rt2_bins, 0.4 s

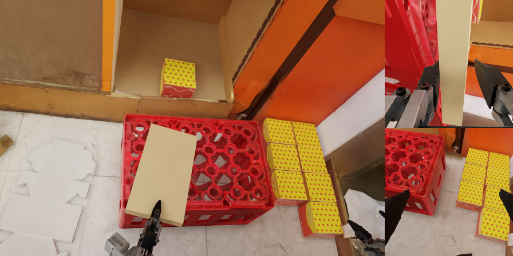R 289 -342 261, 77 20 -60, 24 -97 0, 92. L 332 107 103, 91 -27 -32, 31 -9 95, 37. Camera 120 215 863, 50 -22 -84, -3 -97 24

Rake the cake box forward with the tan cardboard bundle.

0 128 128 128 128 128 128 0 96 138 116 128 127 130 101
